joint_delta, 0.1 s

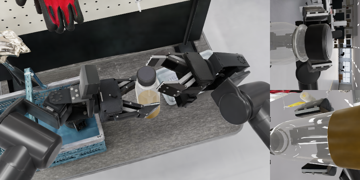R joints -15 -21 19 -85 129 3 -77, 427 -66 377, -3 89 46, -100 -6 5, 59. L joints -33 33 -50 -95 36 9 -50, 421 -54 290, -4 -98 -18, -100 4 0, 54. Camera 149 59 921, 42 -12 -90, -27 -96 0

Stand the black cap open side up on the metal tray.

R472494550516482545508501 L500500500500500500500458
